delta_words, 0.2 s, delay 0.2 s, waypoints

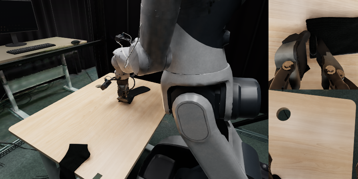R -96 316 1045, -74 60 30, 36 -2 93, 121. L -55 482 773, 2 100 5, 30 -5 95, 8. Camera 503, 0 47 88, 100 -1 0

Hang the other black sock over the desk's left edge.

L left 6 up 44 near 6 ccw 1 close 8
